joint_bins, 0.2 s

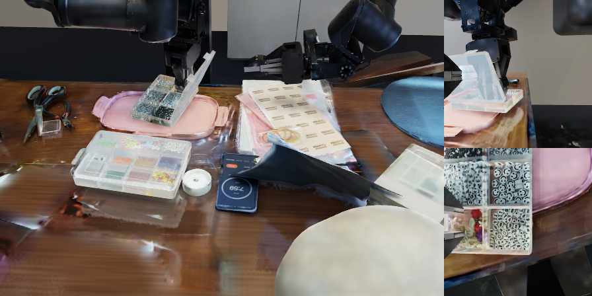R joints -58 -13 94 -98 46 -71 71, 193 28 46, -9 1 -100, -93 36 9, 21. L joints 7 63 -23 -100 -87 -62 47, 218 183 114, -9 -99 -14, 1 14 -99, 0. Camera 1117 117 613, -77 0 -64, 0 100 0

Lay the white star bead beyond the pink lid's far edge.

128 129 129 129 131 128 125 48 128 128 128 128 128 128 128 0
